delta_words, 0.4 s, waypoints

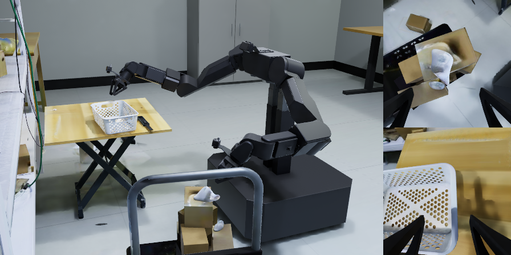R -412 551 2038, -54 73 -43, -44 20 88, 62. L 111 672 1329, -53 82 19, 34 0 94, 91. Camera 1200, 0 34 94, 100 0 0

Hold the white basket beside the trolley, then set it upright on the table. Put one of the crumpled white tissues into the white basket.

R left 33 down 61 near 13 tipaway 0 close 5 L left 50 down 82 away 2 cw 1
